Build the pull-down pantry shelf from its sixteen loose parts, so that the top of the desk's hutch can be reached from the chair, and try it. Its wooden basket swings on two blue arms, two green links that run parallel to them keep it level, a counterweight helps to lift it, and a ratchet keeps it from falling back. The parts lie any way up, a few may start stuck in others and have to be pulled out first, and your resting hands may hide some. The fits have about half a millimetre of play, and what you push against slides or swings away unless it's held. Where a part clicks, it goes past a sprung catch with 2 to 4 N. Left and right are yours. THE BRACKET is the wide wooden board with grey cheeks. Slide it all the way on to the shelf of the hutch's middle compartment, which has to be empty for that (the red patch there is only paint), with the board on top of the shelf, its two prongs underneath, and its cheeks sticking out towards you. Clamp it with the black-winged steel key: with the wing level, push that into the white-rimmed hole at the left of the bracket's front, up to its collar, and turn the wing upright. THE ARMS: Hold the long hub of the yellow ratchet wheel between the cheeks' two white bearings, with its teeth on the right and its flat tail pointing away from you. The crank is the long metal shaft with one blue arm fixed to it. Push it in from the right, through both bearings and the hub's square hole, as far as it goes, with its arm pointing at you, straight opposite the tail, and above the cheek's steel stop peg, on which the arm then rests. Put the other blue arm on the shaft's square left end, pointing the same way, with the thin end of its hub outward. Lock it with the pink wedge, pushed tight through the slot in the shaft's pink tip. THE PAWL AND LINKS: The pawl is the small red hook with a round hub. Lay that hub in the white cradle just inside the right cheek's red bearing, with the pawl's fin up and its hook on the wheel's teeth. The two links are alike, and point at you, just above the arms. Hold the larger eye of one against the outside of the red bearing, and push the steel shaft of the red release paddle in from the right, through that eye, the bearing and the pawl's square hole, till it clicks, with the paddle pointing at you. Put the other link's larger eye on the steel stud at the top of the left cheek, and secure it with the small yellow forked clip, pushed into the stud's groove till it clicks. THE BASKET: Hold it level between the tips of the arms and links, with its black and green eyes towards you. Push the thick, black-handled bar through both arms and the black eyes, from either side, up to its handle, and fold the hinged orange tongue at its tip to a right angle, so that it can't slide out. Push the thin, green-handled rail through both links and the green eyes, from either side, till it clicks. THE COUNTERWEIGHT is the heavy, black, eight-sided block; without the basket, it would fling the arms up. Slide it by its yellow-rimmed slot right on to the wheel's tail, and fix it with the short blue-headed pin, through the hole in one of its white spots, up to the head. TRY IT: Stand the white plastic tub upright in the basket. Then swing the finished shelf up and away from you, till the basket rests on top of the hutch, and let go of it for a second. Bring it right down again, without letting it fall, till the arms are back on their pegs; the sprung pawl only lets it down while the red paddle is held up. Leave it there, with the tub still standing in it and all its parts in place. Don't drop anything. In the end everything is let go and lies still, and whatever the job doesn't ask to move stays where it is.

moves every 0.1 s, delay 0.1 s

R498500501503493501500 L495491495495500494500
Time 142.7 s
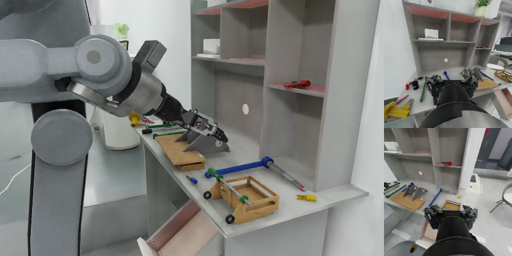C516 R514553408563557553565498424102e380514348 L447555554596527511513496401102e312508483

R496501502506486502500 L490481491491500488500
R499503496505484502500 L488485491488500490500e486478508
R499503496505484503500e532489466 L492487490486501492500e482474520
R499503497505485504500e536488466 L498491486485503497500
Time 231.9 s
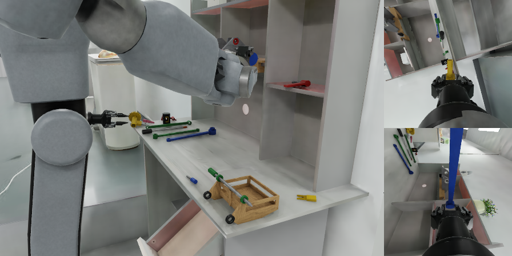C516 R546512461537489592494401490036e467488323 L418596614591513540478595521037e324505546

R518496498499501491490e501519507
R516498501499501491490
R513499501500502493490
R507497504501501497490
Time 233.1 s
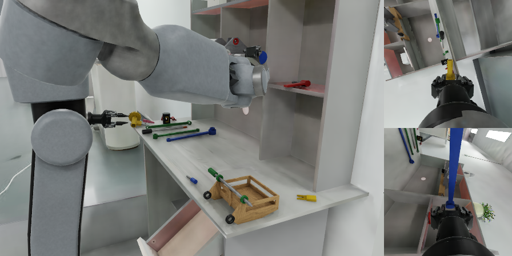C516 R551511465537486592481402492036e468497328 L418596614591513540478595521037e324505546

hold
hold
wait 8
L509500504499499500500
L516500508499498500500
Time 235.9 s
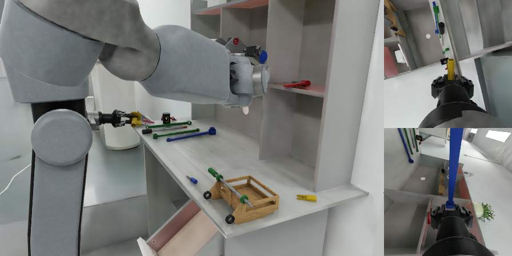C516 R551511466537485592481402492036e469497328 L429596619590513543477596519025e327507548

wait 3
L500488500
L500475500
L503466498
L506465496
L509470490495499496490
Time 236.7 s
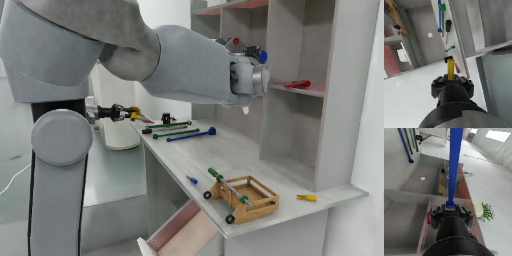C516 R551511466537485592481402492036e469497328 L428588620589514543476595519025e324501550

L513474485492498492490
L518478478489497490490
L519481477487496489490
L521481474485496488490
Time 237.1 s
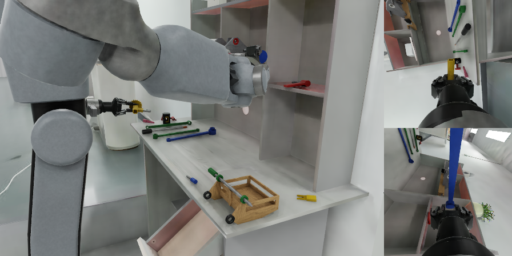C516 R551511466537485592481402492036e469497328 L434578613588510547488599503025e320497547

L520481475485495488490
L520481474485496489490
L520481474485497489490
L519481475485497489490
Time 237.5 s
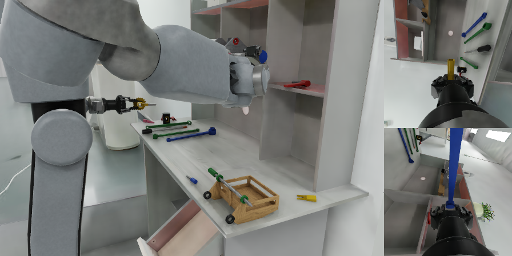C516 R551511466537485592481402492036e469497328 L440573604586508551502598482025e318498542

L518482475484497489490e494508482
L518482475484497489490e494508482
L518481476484497489490
L519481476484498489490
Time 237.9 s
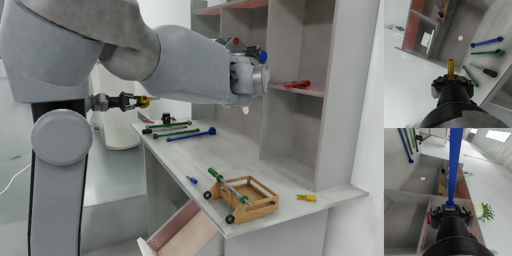C516 R551511466537485592481402492036e469497328 L446568595584508554517590460025e315501536

L518482475484499489490
L518482476484499490490
L517482476484499490490
L517482476485500489490
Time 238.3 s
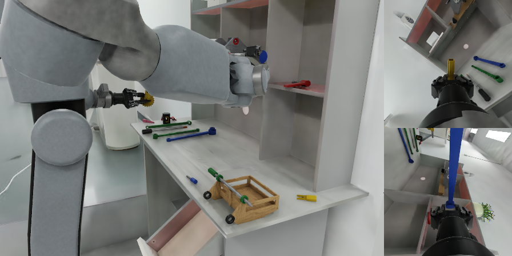C516 R551511466537485592481402492036e469497328 L454562584583509554532572439025e314503531

L517483477484500489490
L516484478484500489490e499508486
L516482477484501489490e499508486
L515484479484501490490
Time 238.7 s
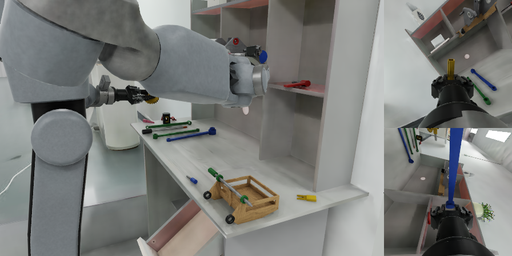C516 R551511466537485592481402492036e469497328 L460558574585510552541550424025e314506526

L515482479485501489490
L514483479485502489490
L514484480484502490490
L513484481484502490490
